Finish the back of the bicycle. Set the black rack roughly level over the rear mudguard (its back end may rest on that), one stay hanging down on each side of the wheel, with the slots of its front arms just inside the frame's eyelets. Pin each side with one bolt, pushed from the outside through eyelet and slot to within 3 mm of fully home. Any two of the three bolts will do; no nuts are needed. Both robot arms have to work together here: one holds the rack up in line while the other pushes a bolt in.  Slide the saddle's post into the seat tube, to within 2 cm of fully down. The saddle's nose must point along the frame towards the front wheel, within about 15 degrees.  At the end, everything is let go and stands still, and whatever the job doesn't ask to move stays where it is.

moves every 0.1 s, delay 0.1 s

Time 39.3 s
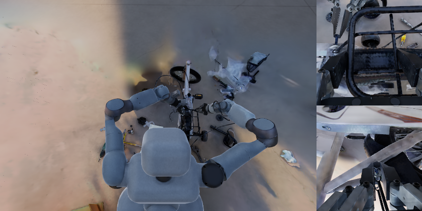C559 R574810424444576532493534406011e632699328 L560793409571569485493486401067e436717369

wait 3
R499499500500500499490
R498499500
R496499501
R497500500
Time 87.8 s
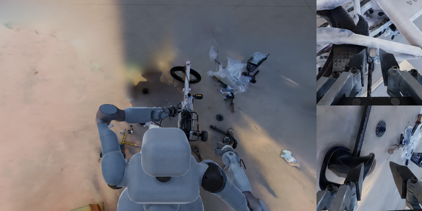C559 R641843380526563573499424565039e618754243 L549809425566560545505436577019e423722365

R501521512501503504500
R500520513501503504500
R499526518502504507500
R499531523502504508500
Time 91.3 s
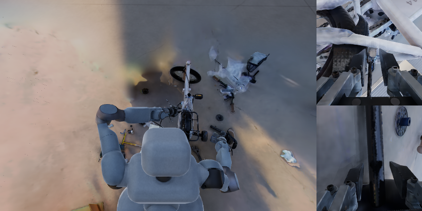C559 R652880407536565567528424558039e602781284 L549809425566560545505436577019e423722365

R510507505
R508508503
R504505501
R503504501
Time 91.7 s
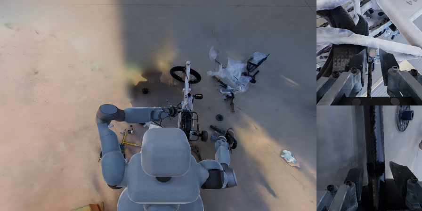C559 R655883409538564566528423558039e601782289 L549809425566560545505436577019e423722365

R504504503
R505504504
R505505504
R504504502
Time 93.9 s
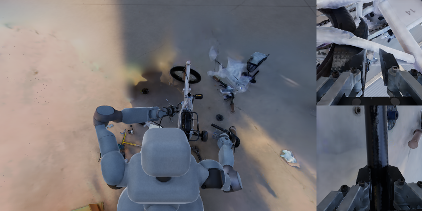C559 R656870410537566566528425560018e606779283 L545809425566560545494444583019e419724363

R493461511500489495490 L498498500491492495500
R493461511500488495490 L498499500491493494500
R490462512499488495490 L498499499491493494500
R489463512499488494490 L497499501490492494500
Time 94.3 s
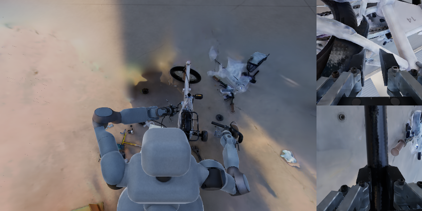C559 R654857413531565569515425564018e613773278 L544808425566560544481456588019e417727361

R489462513500488494490 L498498500491492494500
R489462512500488494490 L498499500491493495500
R490462511499488493490 L498500499491493495500
R490462511500489492490 L498498501491492494500
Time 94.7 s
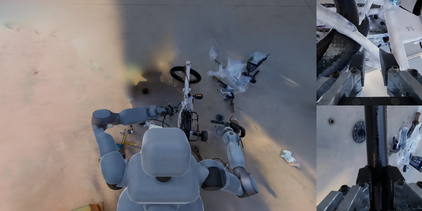C559 R650844416525565572498426567018e621766276 L543807425567561543468470590019e415730359

R488461512500489492490 L497499500491492494500
R486463511499489492490 L498499500491492494500
R488461512500489492490 L498499499491493494500
R487461511500490492490 L498499499491493494500
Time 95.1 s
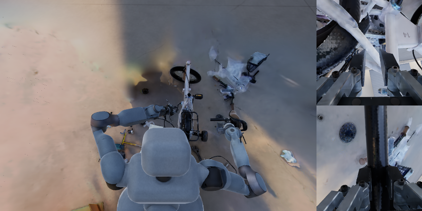C559 R645830420520564574479429567017e627758276 L542806426567560543456485589019e413733358

R487462510500491491490 L498499500491492495500
R485461511501490491490 L499499500491492495500
R490475508501494495490 L500499499495496496500
R491476508501495494490 L498499500494496496500
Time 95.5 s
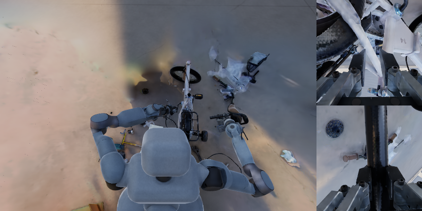C559 R640817423518562576463432564017e633750276 L542806426567561543447499585019e412736356

R489469509501493492490 L498499500492494495500
R484458513502491491490e512477506 L498498501491492495500
R490471509502494494490 L498500500494495497500
R489474508502495493490 L499499499495496496500
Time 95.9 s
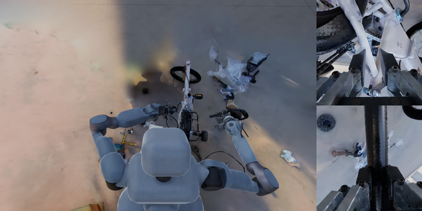C559 R635807425517561578451437560017e636744278 L541805426567561542440511579019e411738354

R487470508501494491490 L498499499493494495500
R482460512503493490490 L498499500492492494500
R489470510503495494490 L500498500495495496500
R487474507502496494490 L499498499495495496500
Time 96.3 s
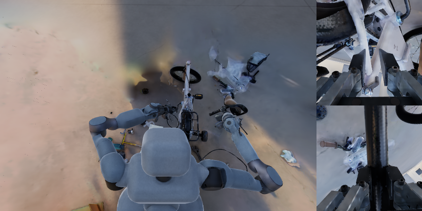C559 R630797427517558580439443555017e638739280 L540805426568560543435522573019e411741353

R486469508502495491490 L498498500493493495500
R480459512504493490490 L498498500492492494500
R488472508503496494490 L500498500495495496500e500510494
R487475507503497494490 L500498500495495496500e499510494
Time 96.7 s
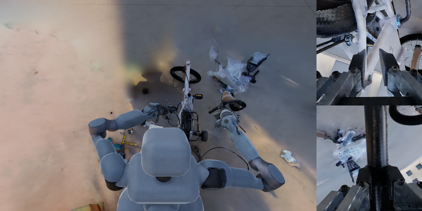C559 R625787429518555582429449549017e639736282 L540804426568559544430532564019e410744351

R485470507503496491490 L499499499493494494500
R479461510505494490490 L499498499492493493500
R486472508504496494490 L498499500495495497500
R485475507504497494490 L499498500495495496500
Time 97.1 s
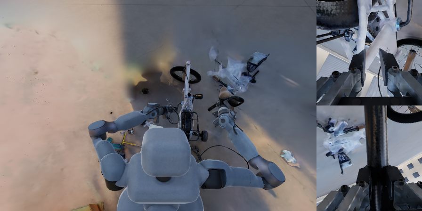C559 R619777431519550584421456544017e640735284 L539803426568559544428543554019e409747348

R483471507504497491490 L500497500493493494500
R476463510506496490490 L498498500492492494500
R484475507504497494490 L499498500495495496500
R483477506504497495490 L499498500495495496500
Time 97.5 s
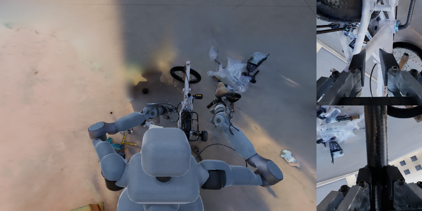C559 R612768433521544587415465538017e639737287 L538802427568558545427552544019e409749347

R481472507505497492490 L499498500493493495500
R473465509507496491490 L499497500492492494500
R482477507505498495490 L500498499495495496500
R480481506505499495490 L500498499495495496500
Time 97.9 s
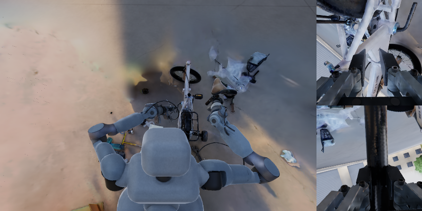C559 R605759436522537590410472533017e637740292 L538801427567558546427560532019e409751345

R476478507507499492490 L500498500493493494500
R465473509508497492490 L499497500492492493500
R479482506505498496490 L500498499495496496500
R478485506505498496490 L501497499495496496500
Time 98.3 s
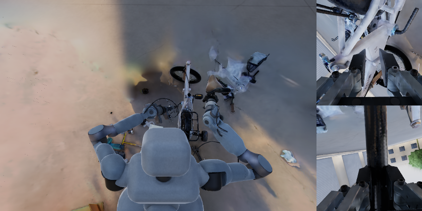C559 R596752438523528593407479530017e634746298 L537801427567557547429568519019e409754344

R473484507507499492490 L499497500493493495500
R463483508508498492490 L499497500492492494500
R462489508509498493490 L501496499493492493500
R463494508510499494490 L501496500494491493500
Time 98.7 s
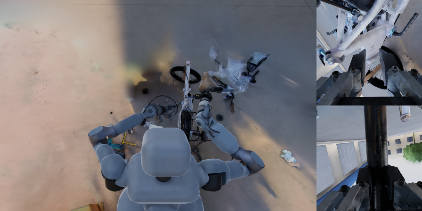C559 R584747440524517596404487526017e628753304 L536800428566557549433574505019e409756342

R463500507509500494490 L502496499494491492500
R465502507508500494490 L502495499494491492500
R468502506508499496490 L501496499494492494500
R475503505507500497490 L502496498495494495500
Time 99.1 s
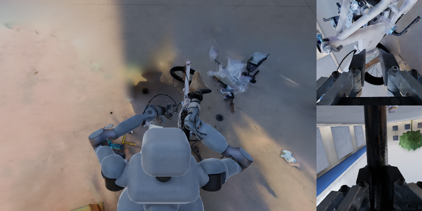C559 R570748442524503597403493524017e620761311 L535798428565554553441580490019e410759339

R480502504505500497490 L503496499497496495500e504510494
R485500504504500497490 L502498499497497496500e504509494
R493497503503500499490 L501497499495492494500
R498496502e495505500 L500494500492487491500
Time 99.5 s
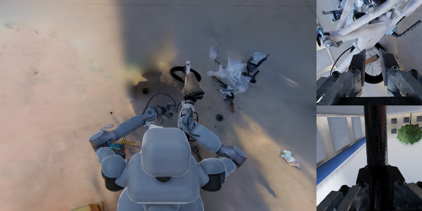C559 R562750443524496597403496524017e614765314 L534797429564553556447583481019e411763337

R500494501e496504499 L503493498491487489500
R501495501 L502492499491487489500
R501495501 L501493500491487489500
R501495501 L501492500491487488500
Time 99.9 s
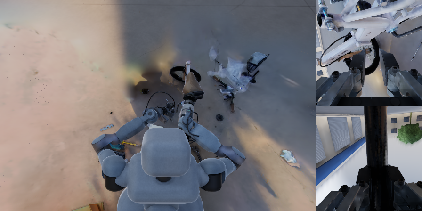C559 R562750444524496597403496524017e613766313 L534795429560552561465586462019e414768333

R501495500 L501492500493488489524
R500496500 L501492500495489489524
R500498500 L502493499497492491517
L502497498498496495500
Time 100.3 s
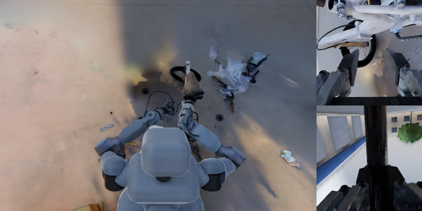C559 R562749444524496597403495524017e613766313 L533792430556548567486586450040e418773330

L502499499e505505496
L502499500
L502500499
hold
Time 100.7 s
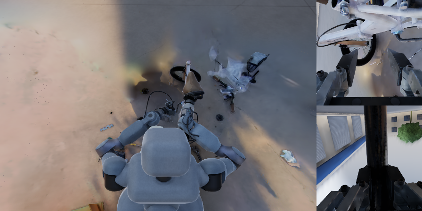C559 R562749444524495597403495524017e613766313 L533791430556548568489585449042e419774328

hold
hold
hold
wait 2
L499496502498494495521
